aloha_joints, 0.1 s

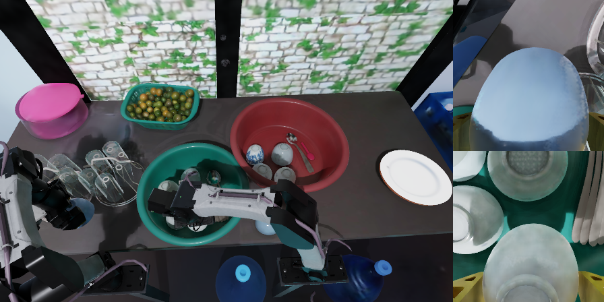R joints 72 113 90 -63 14 66, 157 50 91, 25 1 -97, 10 -99 2, 65. L joints 32 69 70 -90 5 -100, 158 390 188, 6 -7 -100, 74 67 -1, 76. Camera -125 -46 865, 57 -1 -82, -4 -100 -1
[0.557, 1.211, 1.224, -1.575, 0.095, -1.752, 0.80, 1.257, 1.964, 1.579, -1.103, 0.245, 1.146, 0.69]

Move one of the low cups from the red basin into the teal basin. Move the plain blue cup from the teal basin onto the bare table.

[0.558, 1.211, 1.204, -1.561, 0.096, -1.744, 0.37, 1.258, 1.964, 1.571, -1.099, 0.245, 1.147, 0.26]
